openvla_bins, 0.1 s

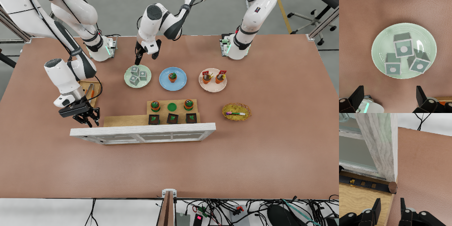R -422 65 809, 18 79 58, -95 28 -9, 36. L -204 -348 935, -40 25 88, -16 93 -34, 86. Camera 935, -2 -33 -94

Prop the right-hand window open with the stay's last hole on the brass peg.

128 128 128 128 128 128 102 128 128 128 128 128 128 249
